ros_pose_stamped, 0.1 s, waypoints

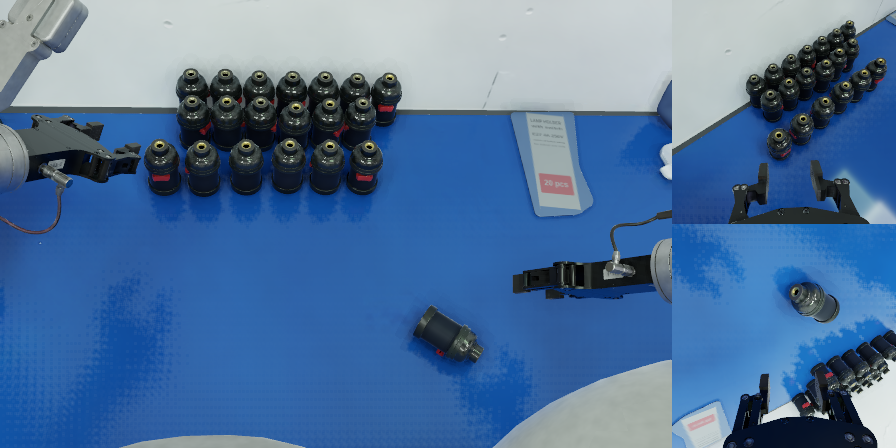R 332 -96 106, 35 45 -82, -9 89 45, 43. L 472 337 161, 64 -45 -62, -57 -82 0, 40. Camera 5 209 718, 55 -13 -83, -8 -99 11
right_pose: {position: {x: 0.3320, y: -0.0960, z: 0.1063}, orientation: {x: 0.001, y: 0.954, z: 0.235, w: 0.185}}
right_gripper: {position: 0.0433}
left_pose: {position: {x: 0.4724, y: 0.3368, z: 0.1610}, orientation: {x: 0.858, y: -0.270, z: 0.416, w: 0.132}}
left_gripper: {position: 0.0398}

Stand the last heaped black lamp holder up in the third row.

right_pose: {position: {x: 0.2939, y: -0.0742, z: 0.0842}, orientation: {x: -0.351, y: 0.906, z: 0.123, w: 0.203}}
right_gripper: {position: 0.0430}
left_pose: {position: {x: 0.4724, y: 0.3368, z: 0.1610}, orientation: {x: 0.857, y: -0.271, z: 0.417, w: 0.133}}
left_gripper: {position: 0.0408}
